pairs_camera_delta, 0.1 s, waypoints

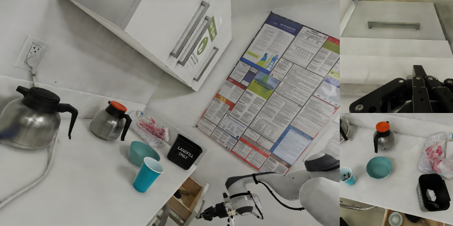R 172 602 1078, -87 41 29, -33 -4 -94, 0. Camera 425, 53 -83 -14

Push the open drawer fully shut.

position x=-68 y=-48 z=+30 rotation rx=-0.6 ry=-0.5 rz=+0.3 grip=-1
